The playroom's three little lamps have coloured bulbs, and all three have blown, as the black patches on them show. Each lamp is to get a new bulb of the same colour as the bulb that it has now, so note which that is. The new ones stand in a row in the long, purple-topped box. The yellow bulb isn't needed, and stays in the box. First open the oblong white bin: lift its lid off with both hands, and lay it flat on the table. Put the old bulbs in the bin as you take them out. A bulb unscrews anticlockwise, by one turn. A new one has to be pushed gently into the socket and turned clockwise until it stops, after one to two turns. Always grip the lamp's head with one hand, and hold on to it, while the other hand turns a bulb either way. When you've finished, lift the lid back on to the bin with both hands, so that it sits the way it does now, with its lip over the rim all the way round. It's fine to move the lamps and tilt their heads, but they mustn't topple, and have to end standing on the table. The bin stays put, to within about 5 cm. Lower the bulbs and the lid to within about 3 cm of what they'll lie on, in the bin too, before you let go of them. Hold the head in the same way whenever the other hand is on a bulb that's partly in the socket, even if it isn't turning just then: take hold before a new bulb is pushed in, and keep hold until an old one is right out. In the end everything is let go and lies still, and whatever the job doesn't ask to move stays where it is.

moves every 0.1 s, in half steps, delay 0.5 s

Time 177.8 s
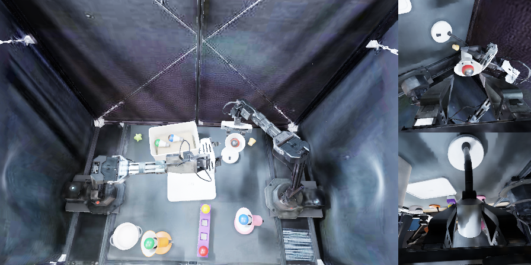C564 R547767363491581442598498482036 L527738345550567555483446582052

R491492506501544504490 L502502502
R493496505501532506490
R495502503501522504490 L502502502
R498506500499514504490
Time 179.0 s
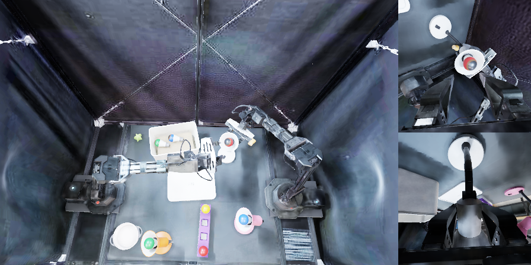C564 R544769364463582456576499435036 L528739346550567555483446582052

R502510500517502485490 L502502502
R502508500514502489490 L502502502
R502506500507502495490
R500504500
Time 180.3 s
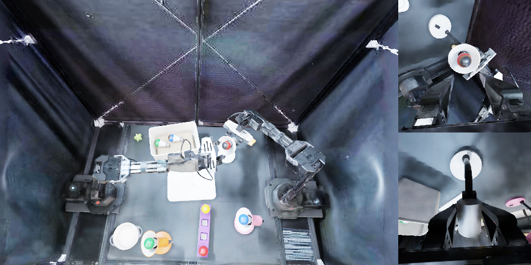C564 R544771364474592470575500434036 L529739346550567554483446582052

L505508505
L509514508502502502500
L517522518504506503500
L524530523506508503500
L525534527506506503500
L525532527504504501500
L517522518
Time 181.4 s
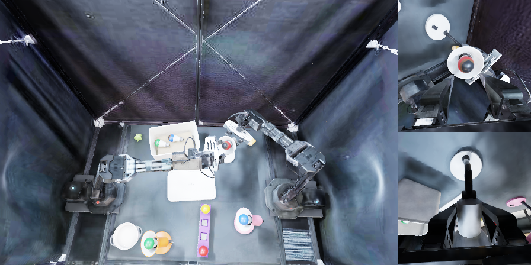C564 R544771364474592471575500434036 L533746350551567554488443582052

L510510512
L510508512
L508510510
L505504505
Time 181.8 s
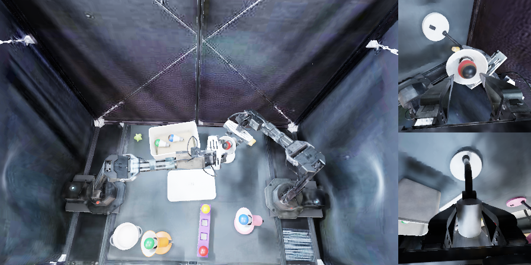C564 R544771364474592471575500434036 L536749353551567554488443581052

L507504505498498498500
L507504507
L505502507
L501498504
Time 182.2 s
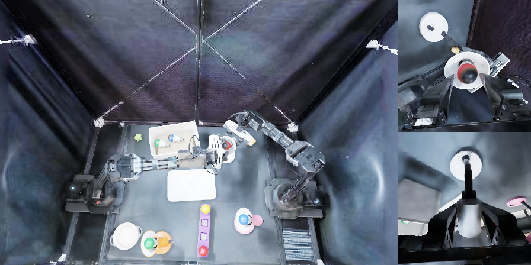C564 R544771364474592471575500434036 L538752355551567554488443581052

hold
hold
hold
hold
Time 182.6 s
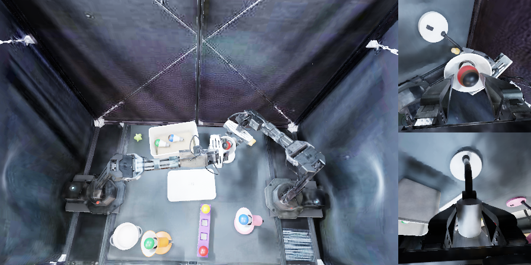C564 R544771364474592471575500434036 L539753356551567554488443581052

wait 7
L500500502500500500460
L500500502500500500460
L500500500500500500461
L500500500500500500462
L500500500500500500462
L500496500477470473490
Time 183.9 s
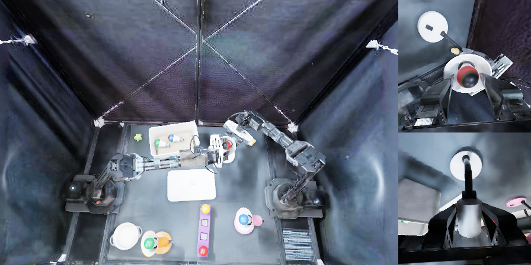C564 R544771364474592471575500434036 L539753357551567554487443581046

L500498500451438448490
L500500498439422435490
L500500498438420433490
L500500498438418433490
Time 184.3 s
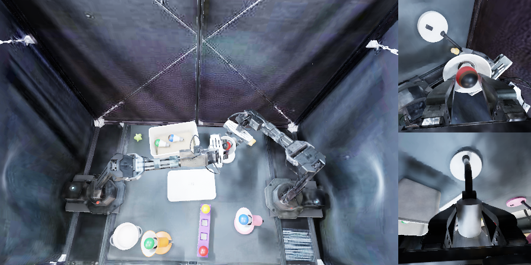C564 R544771364474592471575500434036 L539753357551567554487443581040

L500502498438418433490
L500502498438418433490
L503502496438420433490
L503502496436418432490
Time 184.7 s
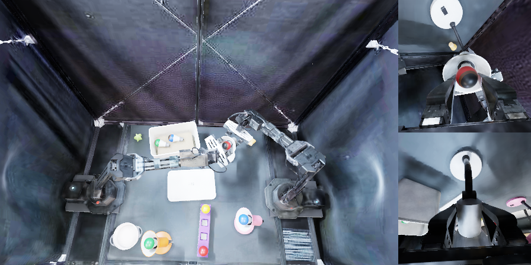C564 R544771364474592471575500434036 L539753357551567554442481579040

L503502494436418432490
L505502493436418431490
L505500495436418431490
L505500495436418431490
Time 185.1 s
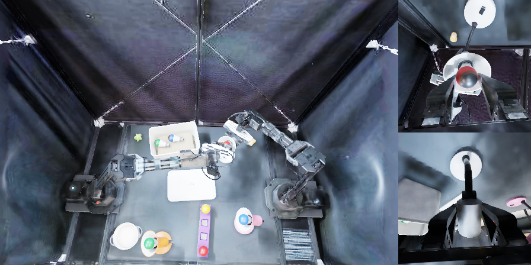C564 R544771364474592471575500434036 L539752357551567554414539533040

L505500493436418429490
L507498495436418429490
L507498493436420429490
L507496497436418429490
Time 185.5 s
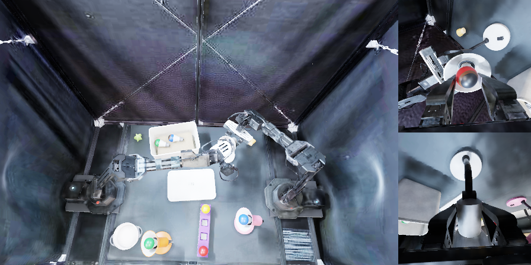C564 R544771364474592471575500433036 L539752357550567555440573466040

L507496495436418429490
L505494495436418429490
L505494495436420429490
L505496495436420429490
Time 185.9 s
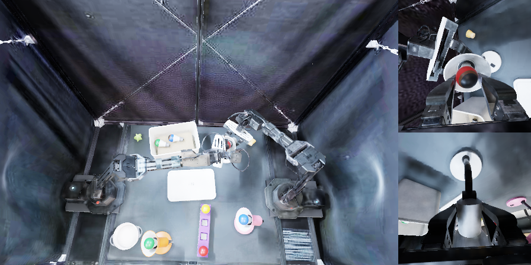C564 R544771364474592471575500433036 L538752357550567555505561421040

L503494496436420429490
R497500495 L503494496438420429490
R497500495 L500494498438418429490
R497500495 L501494496438420429490
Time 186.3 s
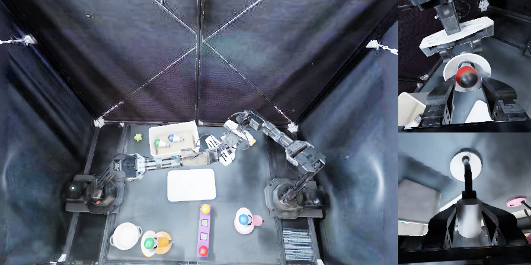C564 R544771365474592471575500433036 L538752357550567555567510427040

R497500495 L500496498438420431490
R497500495 L500494498438420431490
R497500495 L498496500438420431490
R499500496 L498496498440420433490
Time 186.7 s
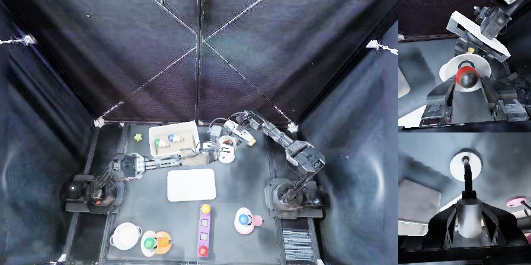C564 R544771365474592471575500433036 L538752357550567555586452480040

R499500496 L498496500440420433490
R499500496 L494494497463450458490
R499500496 L493494495487482485490
L490490490
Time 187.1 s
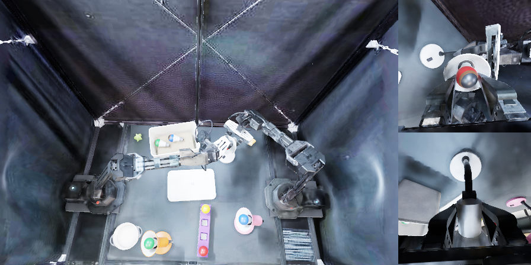C564 R544771365474592471575500433036 L538752357550567554548426547040

L486484487
L487484485
L488484488
L491488492
